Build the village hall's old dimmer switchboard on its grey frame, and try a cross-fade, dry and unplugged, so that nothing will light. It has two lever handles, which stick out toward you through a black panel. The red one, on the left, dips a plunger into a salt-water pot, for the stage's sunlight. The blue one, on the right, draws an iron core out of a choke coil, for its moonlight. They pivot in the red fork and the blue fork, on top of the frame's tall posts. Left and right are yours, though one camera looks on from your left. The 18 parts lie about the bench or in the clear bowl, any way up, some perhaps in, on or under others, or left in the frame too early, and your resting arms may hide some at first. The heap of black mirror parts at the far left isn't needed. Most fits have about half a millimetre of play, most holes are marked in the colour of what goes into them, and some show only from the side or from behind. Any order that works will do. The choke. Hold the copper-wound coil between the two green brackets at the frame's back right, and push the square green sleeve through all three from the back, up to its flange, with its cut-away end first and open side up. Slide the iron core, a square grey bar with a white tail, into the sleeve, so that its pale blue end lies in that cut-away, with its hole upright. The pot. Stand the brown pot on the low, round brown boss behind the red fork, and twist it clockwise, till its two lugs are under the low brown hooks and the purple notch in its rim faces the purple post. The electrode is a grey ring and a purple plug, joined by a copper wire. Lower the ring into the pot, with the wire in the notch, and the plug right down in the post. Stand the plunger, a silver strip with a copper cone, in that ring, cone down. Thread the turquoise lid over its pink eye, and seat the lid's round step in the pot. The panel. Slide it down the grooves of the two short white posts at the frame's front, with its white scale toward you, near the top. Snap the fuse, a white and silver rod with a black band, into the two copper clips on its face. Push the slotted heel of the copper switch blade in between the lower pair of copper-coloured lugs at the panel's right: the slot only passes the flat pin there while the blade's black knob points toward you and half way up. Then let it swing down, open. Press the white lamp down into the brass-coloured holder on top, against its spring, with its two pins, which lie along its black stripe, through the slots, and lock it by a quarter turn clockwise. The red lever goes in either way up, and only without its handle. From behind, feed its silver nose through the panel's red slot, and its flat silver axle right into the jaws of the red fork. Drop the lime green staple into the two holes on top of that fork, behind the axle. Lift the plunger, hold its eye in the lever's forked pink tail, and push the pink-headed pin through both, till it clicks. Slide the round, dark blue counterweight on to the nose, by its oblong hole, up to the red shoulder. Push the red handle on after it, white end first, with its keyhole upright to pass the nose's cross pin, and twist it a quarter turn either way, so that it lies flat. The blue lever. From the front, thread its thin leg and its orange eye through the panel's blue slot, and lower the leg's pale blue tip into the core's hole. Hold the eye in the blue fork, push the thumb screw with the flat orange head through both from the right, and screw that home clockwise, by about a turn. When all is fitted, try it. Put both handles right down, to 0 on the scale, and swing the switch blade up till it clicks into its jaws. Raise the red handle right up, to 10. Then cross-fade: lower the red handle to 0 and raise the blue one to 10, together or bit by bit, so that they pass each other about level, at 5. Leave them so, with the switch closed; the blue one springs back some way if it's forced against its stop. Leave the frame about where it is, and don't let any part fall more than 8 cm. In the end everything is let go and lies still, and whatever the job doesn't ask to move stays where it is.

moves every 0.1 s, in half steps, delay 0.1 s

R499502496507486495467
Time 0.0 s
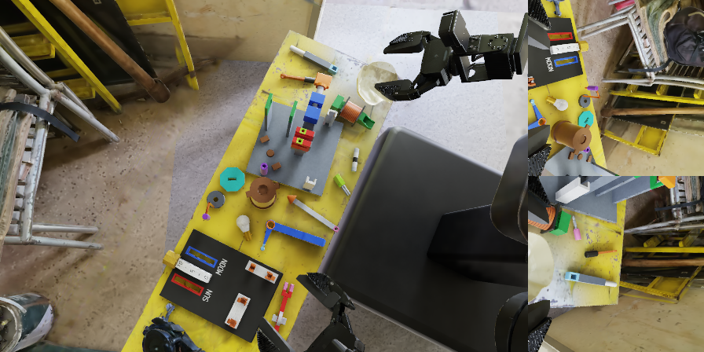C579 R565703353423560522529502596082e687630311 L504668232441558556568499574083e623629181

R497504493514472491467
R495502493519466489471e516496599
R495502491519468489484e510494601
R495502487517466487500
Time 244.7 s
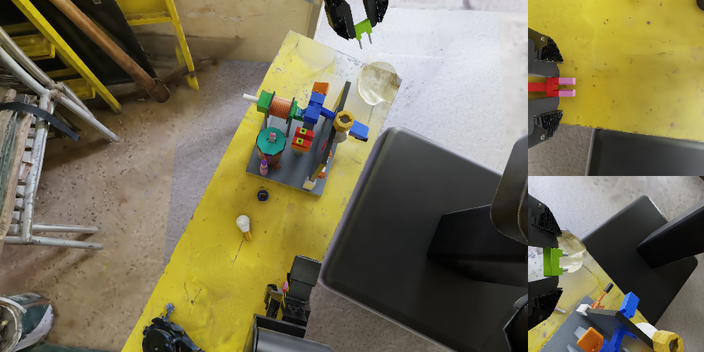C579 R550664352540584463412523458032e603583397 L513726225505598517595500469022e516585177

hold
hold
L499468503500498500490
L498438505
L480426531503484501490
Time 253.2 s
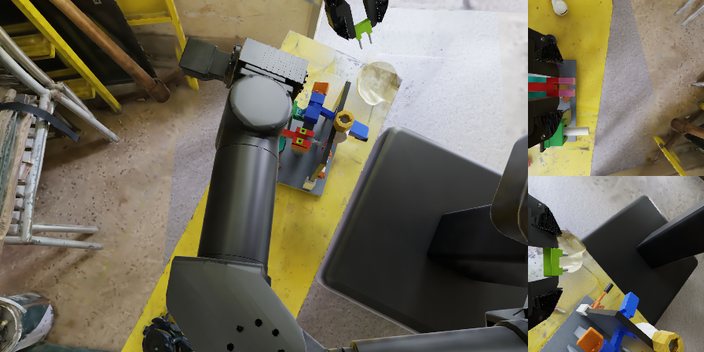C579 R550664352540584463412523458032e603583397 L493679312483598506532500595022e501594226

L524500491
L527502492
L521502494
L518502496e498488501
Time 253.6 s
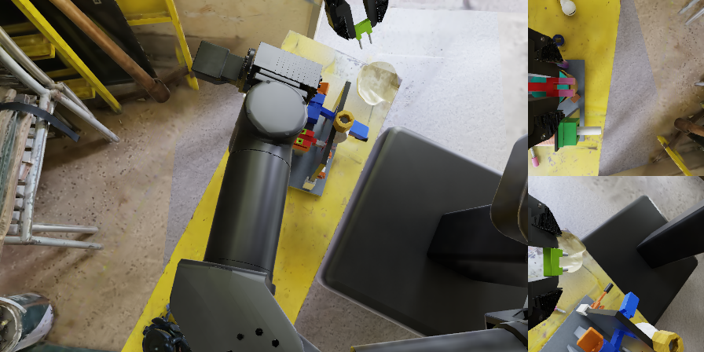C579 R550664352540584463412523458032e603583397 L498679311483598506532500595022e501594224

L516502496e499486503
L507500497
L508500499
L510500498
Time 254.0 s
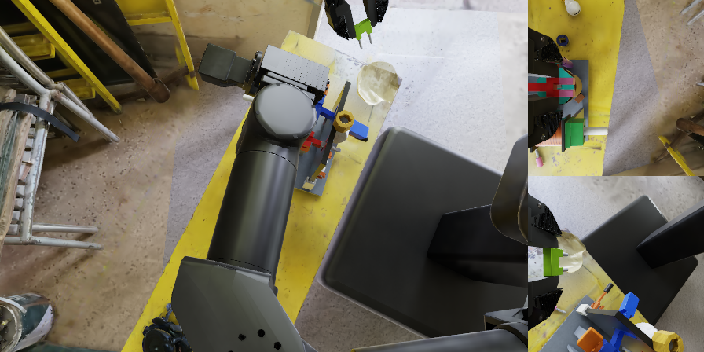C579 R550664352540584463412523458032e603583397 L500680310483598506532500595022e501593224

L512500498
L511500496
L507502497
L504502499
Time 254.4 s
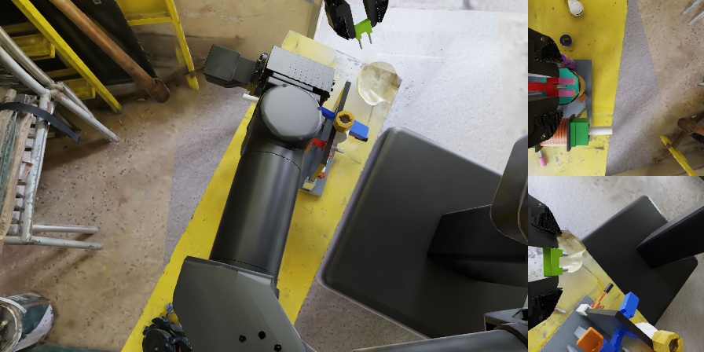C579 R550664352540584463412523458032e603583397 L502679309484598506532500595022e501593223

hold
hold
L506502498
L511500496
L517500494
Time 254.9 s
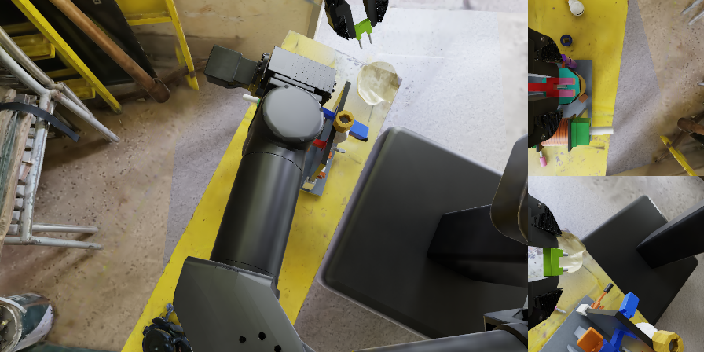C579 R550664352540584463412523458032e603583397 L502679309483598506532500595022e501593223

L515502494
L513502495
L513502495e500490504
L513502495e500488504
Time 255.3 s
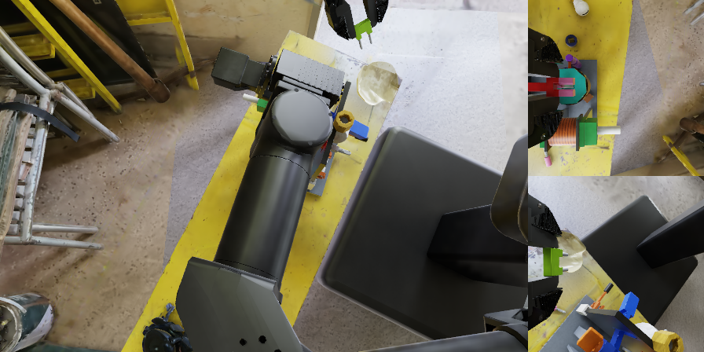C579 R550664352540584463412523458032e603583397 L505679308483598506532500595022e501593223

L515502494
L516502496
L514502497
L509502496
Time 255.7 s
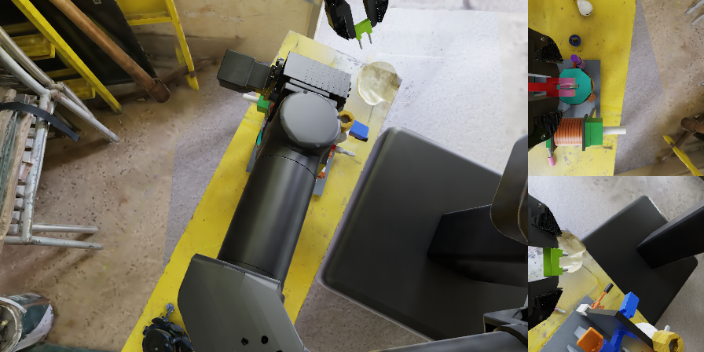C579 R550664352540584463412523458032e603583397 L507679308483598506532500595022e501592223

L506502498
L504502499
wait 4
L502502499497500499516
L502502499497500499516
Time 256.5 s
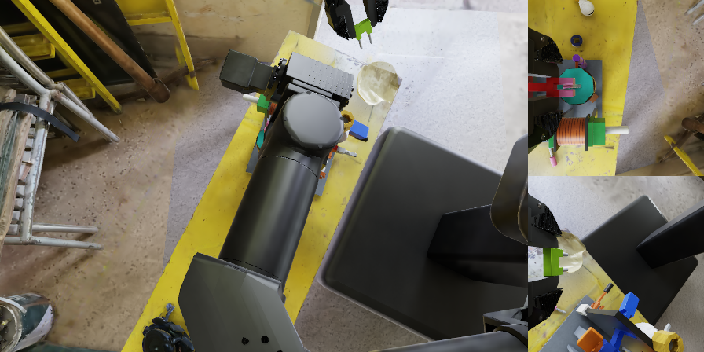C579 R550664352540584463412523458032e603583397 L508679307484598506532500595022e501592223

L502502499499500498514
L498498501500500500507
hold
hold
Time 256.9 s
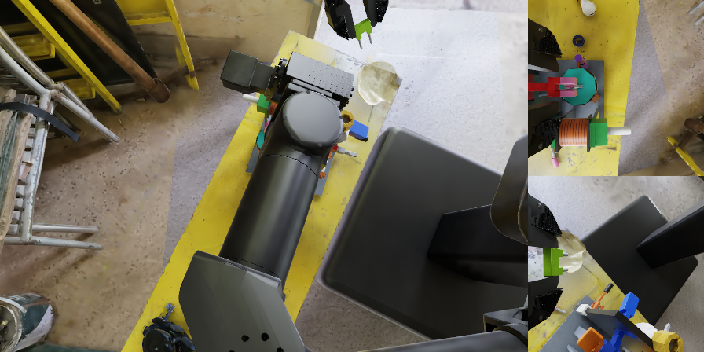C579 R550664352540584463412523458032e603583397 L508680307484599505532500595036e501592223

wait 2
L503470497
L507440491500502500500
L503452497
R486496486502492506490 L488480473495510498518
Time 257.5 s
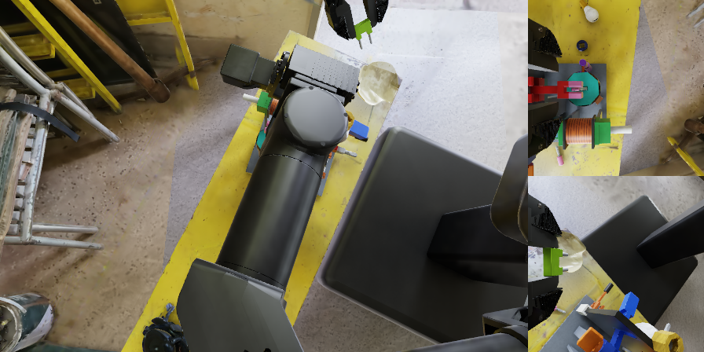C579 R550664352540584463412523458032e602583397 L509673306484599505533501595036e501589221

R472490470504484509490 L478498442488516496518
R470488464504482511490 L470498437486514497515
R470488464503482514490 L472508438485516495506e503476473
R469490463504478516490 L470518437485518495500e503478480
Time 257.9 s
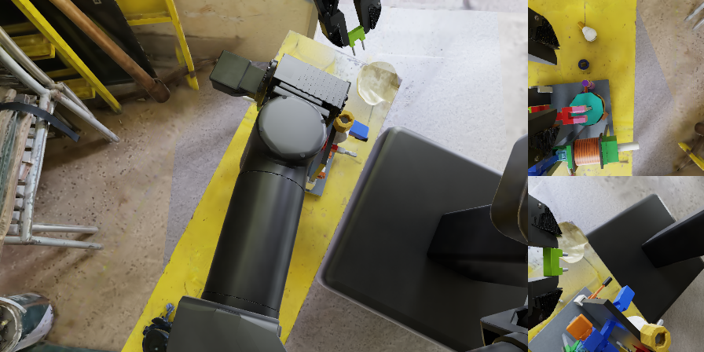C579 R545663347538587468415519451032e598582395 L506672297487599499543507590053e501586216

R467488457506476515490e461480481 L464522432486518497500
R466488455506476515490e460480479 L469534441483520496500
R466492455506476515490 L470546447483522494500
R473494461505480513490 L478544459485520495500
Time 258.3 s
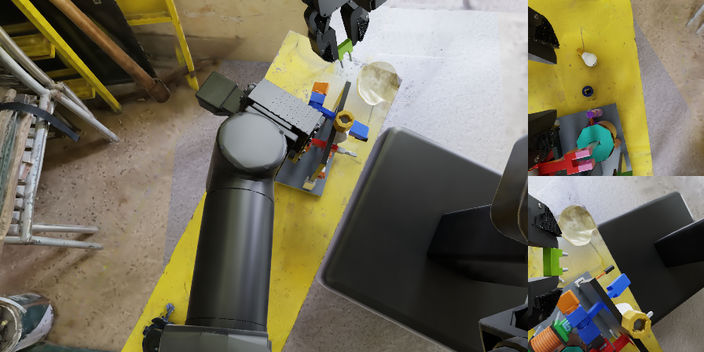C579 R538661338532592478423512437032e590579391 L499679283491599489558515580054e501584215

R474494459503480514490 L480552465485520495500e496504534
R471496455504476516490 L482562470483522494500e495510549
R475496456505478513490 L481558471482520496500
R478498457505480513490 L485560478483518496500
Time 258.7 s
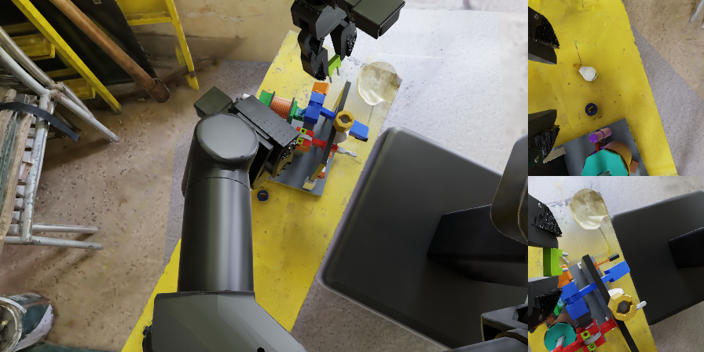C579 R533661330526595484432507427032e584577387 L495689277492597479570520569054e501587222

R475500456506478515490 L486568480485520493500
R477500455503478514490 L486568480485520495500
R479500455503478514490e473508478 L487568477483522496500
R479504455506478515490e472510476 L488570479483522494500
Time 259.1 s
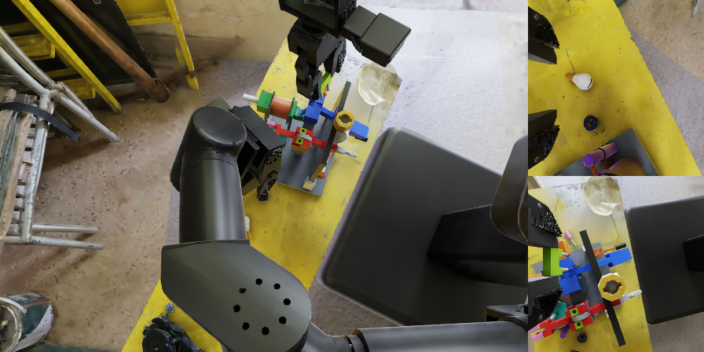C579 R528661323520598490441503419032e578576383 L492700274492596472578523558054e501593231

R484504451505478513490 L488566479483520494500
R482504451503478514490 L489560481485518495500
R479504455503480514490 L490552485488516496500
R483504459504482511490 L493544488489514498500
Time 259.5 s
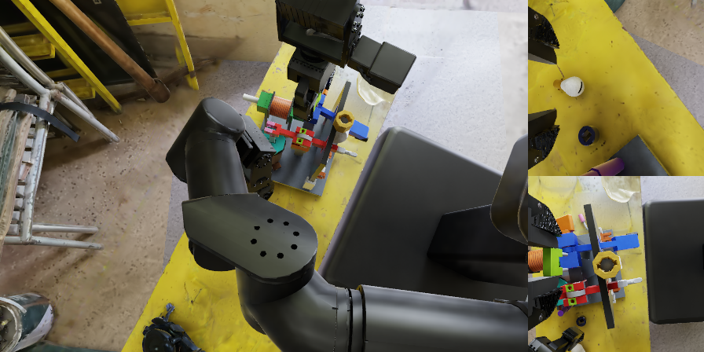C579 R524662314511599495453501412032e573577378 L489712271492593463586525544054e504601242

R489502472503486507490 L495530491493510498500
R492500478502488506490 L500514496
R490500478502490506490 L499504496
R488500479500490506490
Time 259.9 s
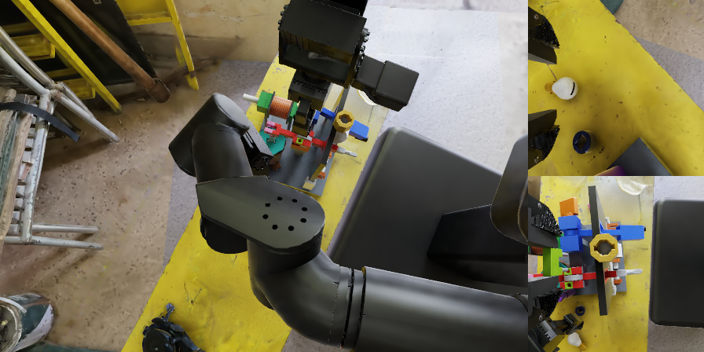C579 R522662308507600498461501408032e570577374 L488717269490591460589526538054e506605247

R490500485500492506490e493510494
R491502488501494504490e494512496
R495502487501496504490
R493500488501496504490
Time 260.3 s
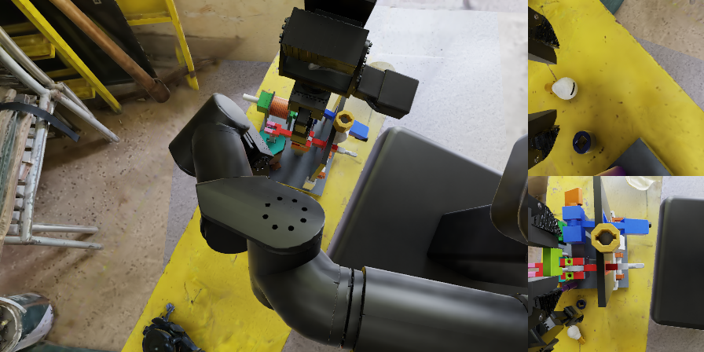C579 R521663305504600499466500406032e568578372 L488717269490591460589526538054e506605247

R496500489501494504490
R495500487501494504490
R495500493
R497498497
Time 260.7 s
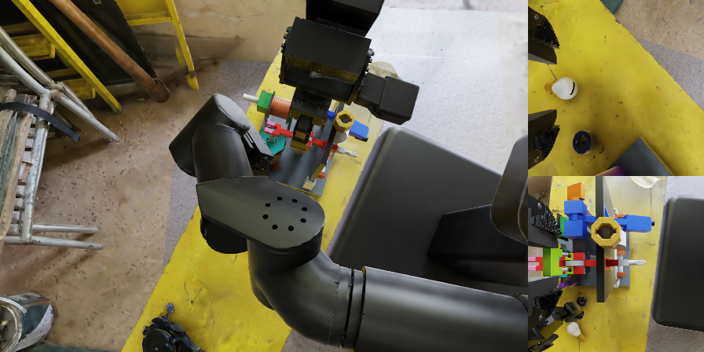C579 R520663304502600500468500405032e567578371 L488717269490591460589526538054e506605247

R496498500
hold
hold
hold
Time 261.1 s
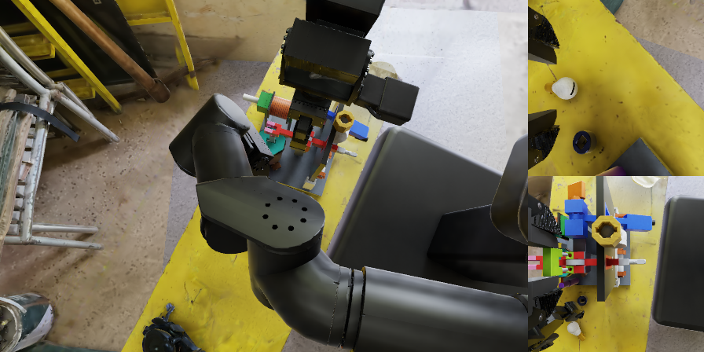C579 R520663303502600500468500405032e567578371 L488717269490591460589526538054e506605247

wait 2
R500504500
R503510501499500498490
R503516501
R503520501
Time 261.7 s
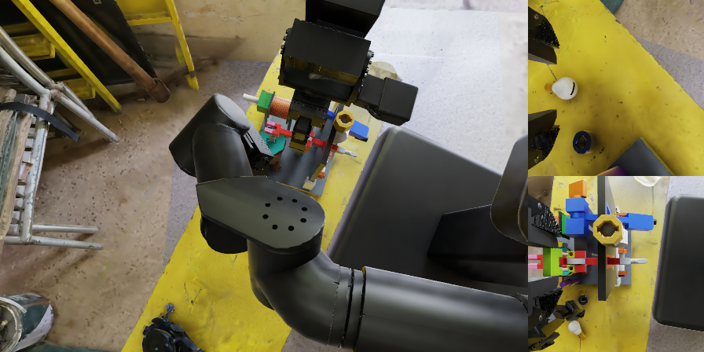C579 R519664303501600499469500405032e567579371 L488717269490591460589526538054e506605247

R503518501
R503518501
R503522501
R504524500e499526503
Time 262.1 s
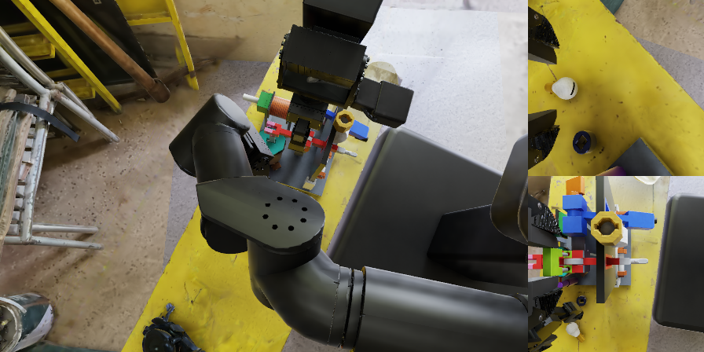C579 R519667303502600500469500405032e566580371 L488717269490591460589526538054e506605247

R502520499e499526503
R502514499
R502514499
R503518501
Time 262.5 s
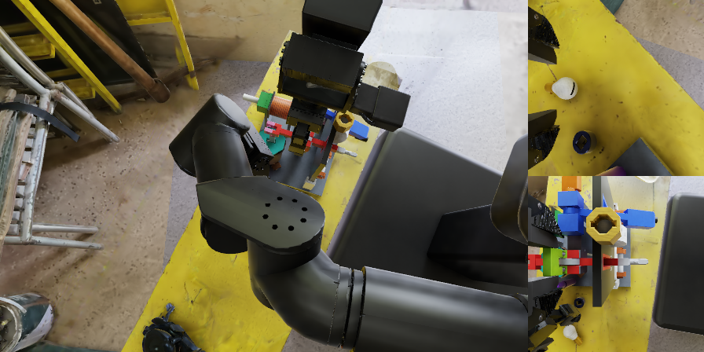C579 R520670303502600500469500405032e566584371 L488717269490591460589526538054e506605247

R503520501
R503512501
R502506499
hold
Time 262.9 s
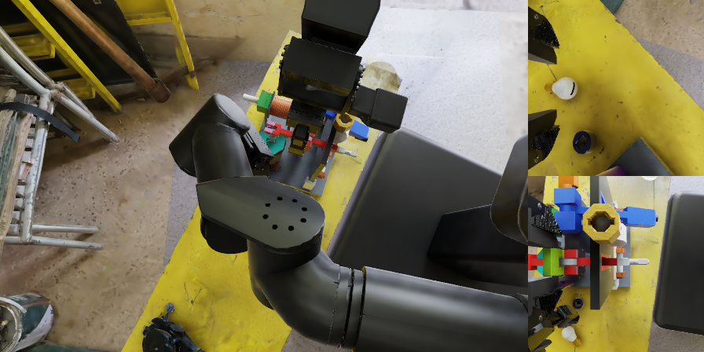C579 R520672303502600499469500405032e566585371 L488717269490591460589526538054e506605247

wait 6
R502500499499500498514 L499520492
R502500499499500498510 L498542484500504500500
R501470504499502498508 L497548480
R500440506 L497544482
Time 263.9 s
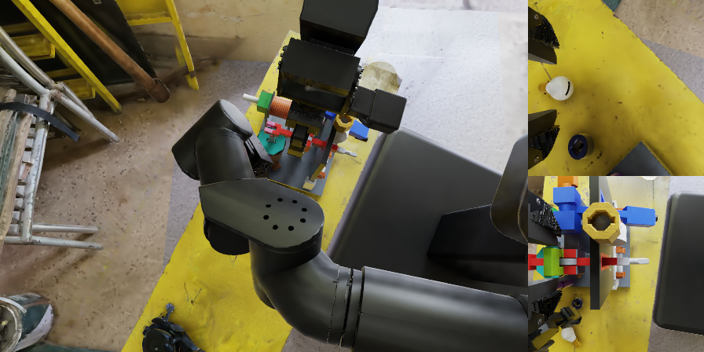C579 R520672303503600499468500405039e566584371 L488722267490591460590526536054e507607247

R497438533496512500494 L496524491501500502460
R501456555493524498494e544496550 L499508496501500502460
R503476552495522498495e538506544 L498500501502500499460
R507486547494520496500 L497500499502498499471
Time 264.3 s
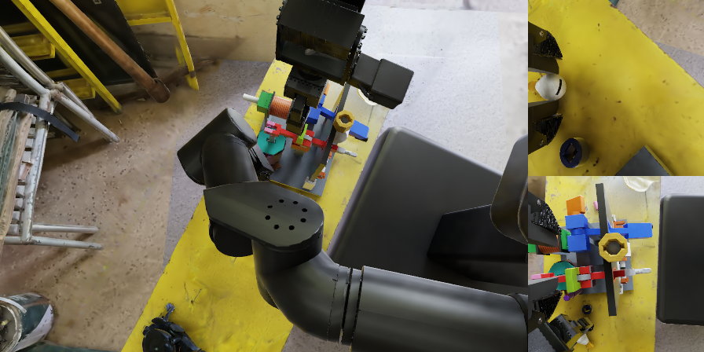C579 R520662312504600496457498410035e573582378 L488726265489591461590526535031e508610247

R509490559492526495500 L498500501500498500470
R505492558494524496500 L498500501501498502470
R508500555494526496500 Le502510493
R512508560492532495500 Le501510491
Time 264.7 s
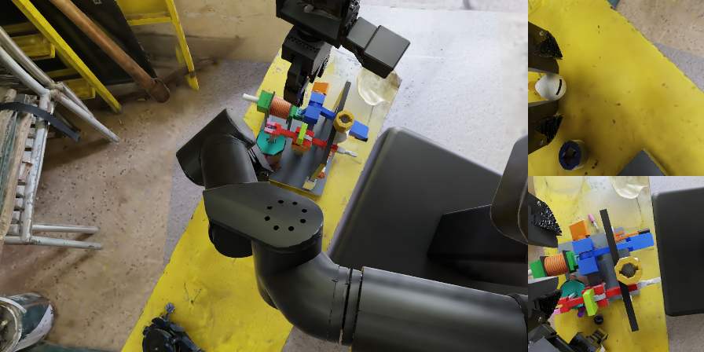C579 R521661322506599492444496417034e580583384 L487726265489591461590526536031e508610246

R509508548494524496500
R514520537494522496500e537526525
R517532541490530495500e545532528
R520552548489536493500
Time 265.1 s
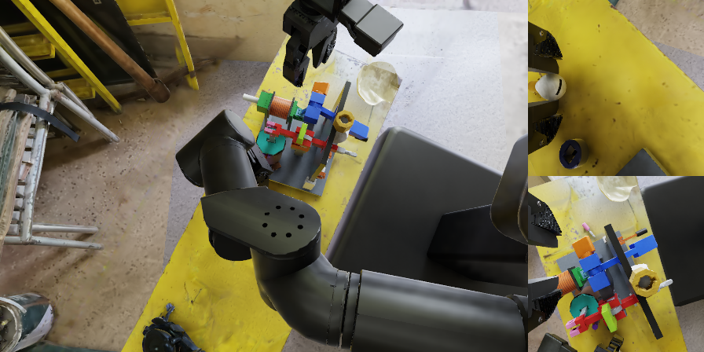C579 R523665333506599484427494432034e588586390 L488726265489591461590526536031e508611245

R520560537491534493500
R518546521493522494500
R519548516494520496500
R518558513494524496500
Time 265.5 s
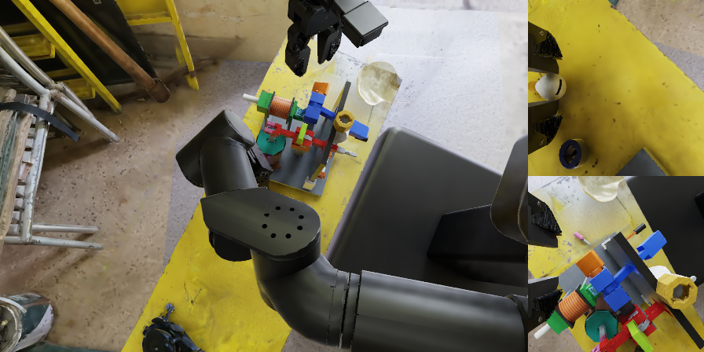C579 R525675338505597478415492448034e595592394 L488726265489591461589526536031e508611245

R523564517493524494500
R521562516493524494500e526538505
R520566518493528494500
R517562517494526496500
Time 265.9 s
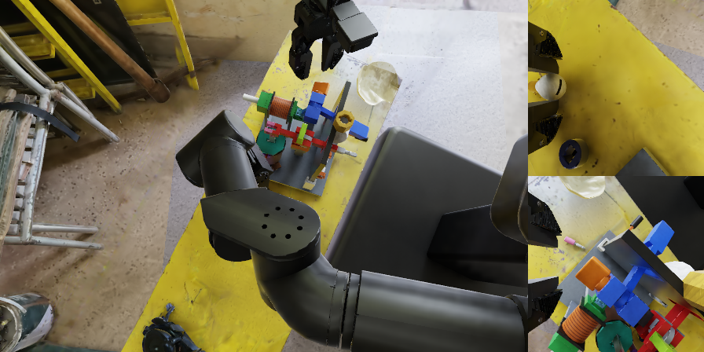C579 R529686341505596473408494462034e599597395 L488726265489591461589526536031e508611245

R517560517494524496500
R520566518493526494500
R522564518493526492500
R522562518493526494500
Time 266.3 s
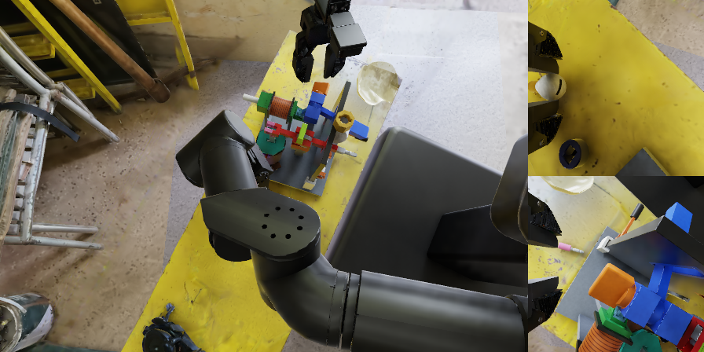C579 R533700345502595468402496482034e604603395 L488726265489591461589526536031e508611245

R517558517494524496500
R519552516493520494500
R513540512496516495500e516526496
R509532512497514497500e514524497
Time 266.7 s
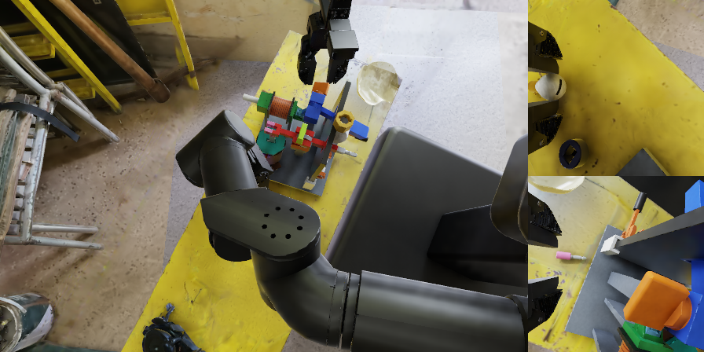C579 R535710347500593464400498495034e606607395 L488726265489591461589526536031e508611245

R505526509497512499500
R504520509497510499500
R505516507497508499500
R503512507497506499500
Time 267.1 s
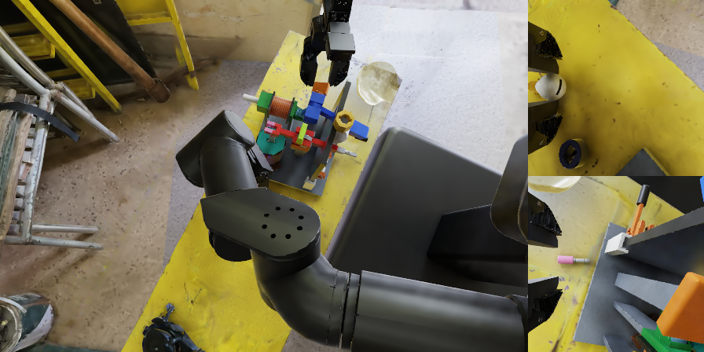C579 R536715348498593463400499502034e608611395 L488726265489591461589526536031e508611245

R504510505
R501508504500506500500
R501508502
R503508501497504499500
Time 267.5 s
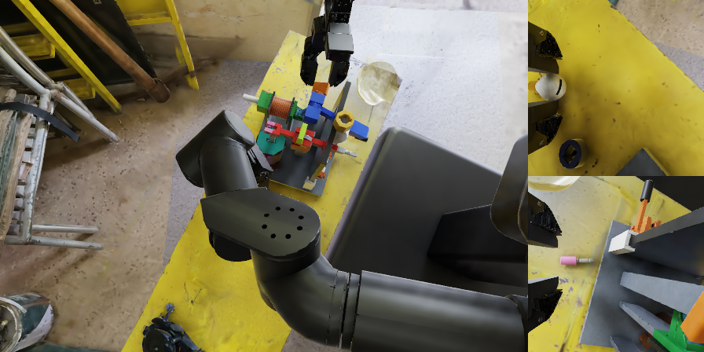C579 R537717349497593463400499505034e608611395 L488726265489591461589526536031e508611245

R503508501
R501504502
hold
hold
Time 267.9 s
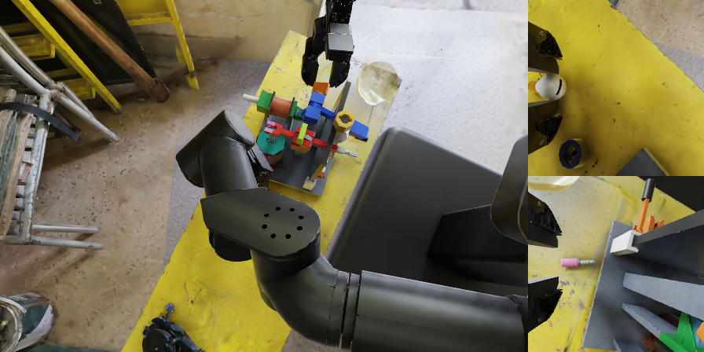C579 R538718349497592462400500506034e608612394 L488726265489591461589526536031e507611245

hold
R497518493 L503470501
R496536484 L503440503502502499490
R501532487 L498446507
R504528492 L504448516511504500490
R500528496 L516440520517506500490
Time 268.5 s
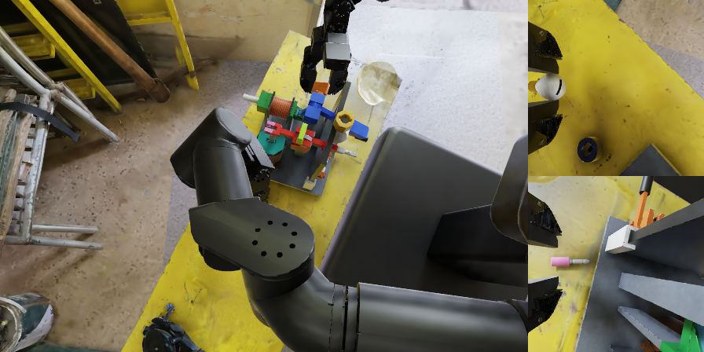C579 R537724347497592461400500507034e606615393 L489717266489592463590525535031e504605239

R501528491 L515434524519506499490
R503516497502500499466 L518436530523508500490
R501506502500500500466 L524436536528512500490
R501502504500500500474 L520444531524510502490
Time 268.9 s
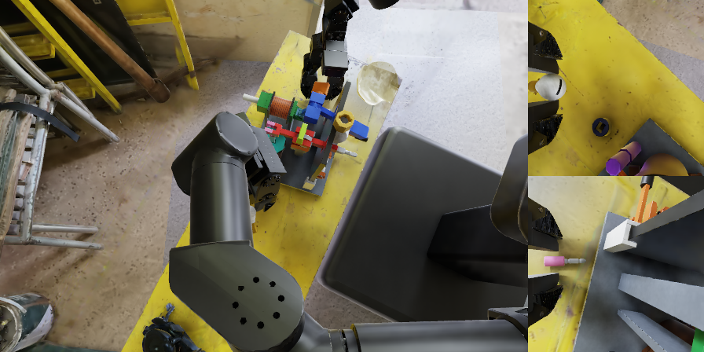C579 R537727345497592461400500507011e605617391 L493705271488597479592519534031e501598227

R501502504502500499490 L521444533524510502490
R501502504502500499489 L523440534529510502490
R501502504502500499489 L520444531526510501490
R501502504 L520444531524510502490
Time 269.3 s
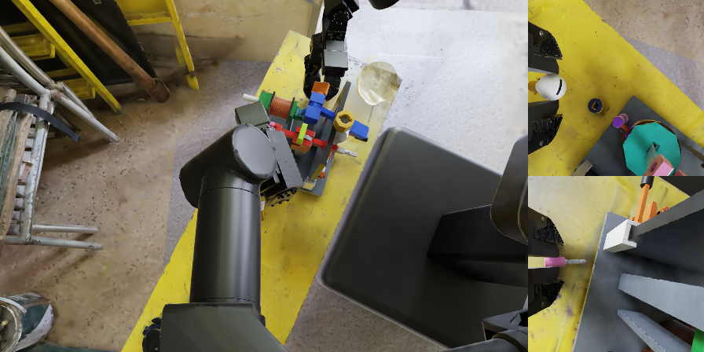C579 R537727345497592461400500507011e605617391 L498696276487599494594514531031e501593216

R501502504 L524440536526510501490
R501502504 L523444532526510501490
L520444531526510501490
L525438531529510502490e513478450
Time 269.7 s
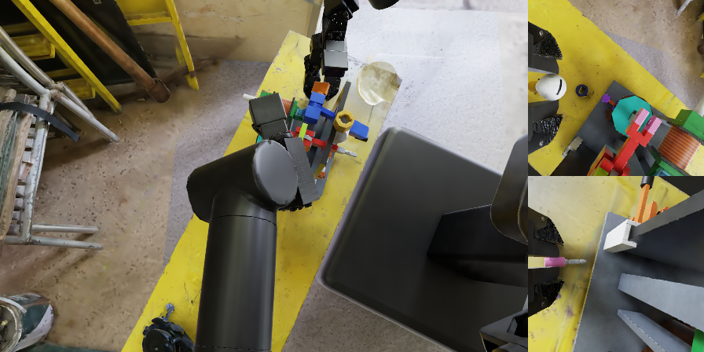C579 R537727345497592461400500507011e605617391 L503684282488598514596508526031e503590204

L520444531524510502490e512478459
L521444528524510502490
L525440531527510503490
L521444528524510502490
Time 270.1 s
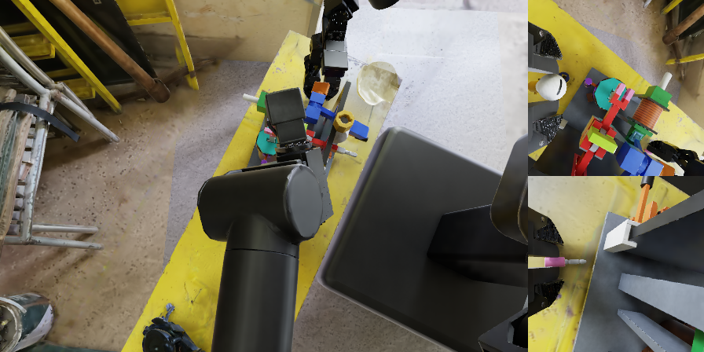C579 R537727345497592461400500507011e605617391 L509673288489594533598504521031e506588195

L522444530524510502490
L523438532529510502490
L521444528524510502490
L523446528524510502490
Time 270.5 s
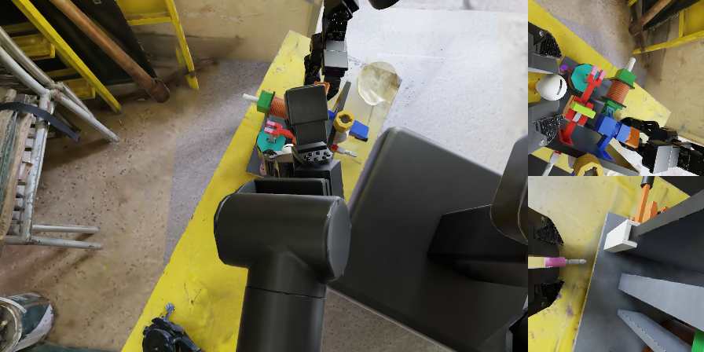C579 R537727345497592461400500507011e605617391 L513662294492587549599501514031e510587187

L529440532529510502490
L525450527524508502490
L531454527524510502490
L540452532530512501490
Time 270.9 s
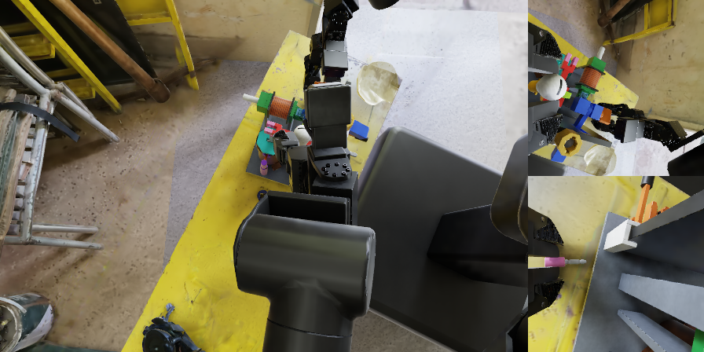C579 R537727345497592461400500507011e605617391 L518653299495578563600500509031e513587181

L532464522524508502490
L538480516520508501490
L545484517522510500490
L549490516521510499490
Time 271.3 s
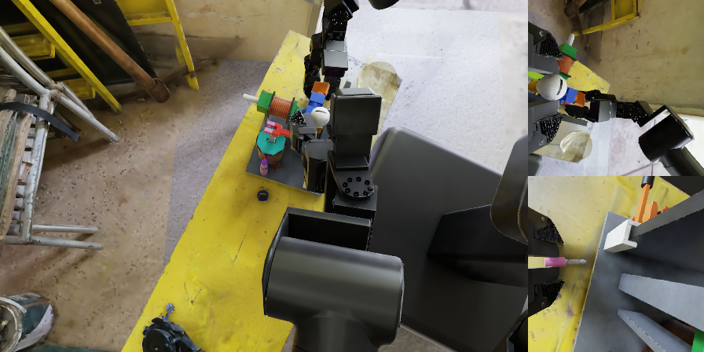C579 R537727345497592461400500507011e605617391 L525646305498565576600500502031e517589176

L531496510513506500490
L526500507508504499490
L524500508511504500490
L526502505508504499490
